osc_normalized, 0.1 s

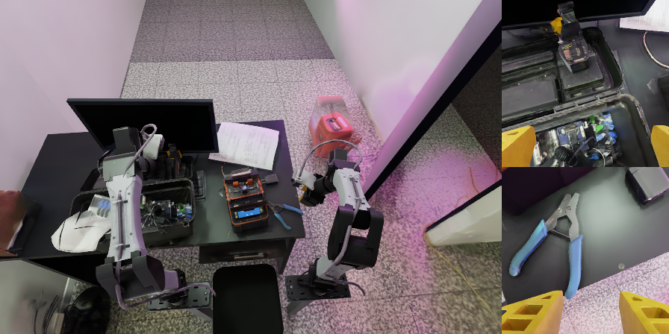R 294 -217 109, 21 47 -86, 93 -38 2, 37. L 338 262 270, 56 -8 -83, -14 -99 0, 79. Camera -151 -8 973, 56 -2 -83, -6 -100 -1

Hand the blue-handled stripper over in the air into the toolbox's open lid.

[0.005, 0.002, -0.055, -0.003, -0.004, -0.005, 0.22, 0.000, 0.000, 0.000, 0.000, 0.000, 0.000, -0.70]
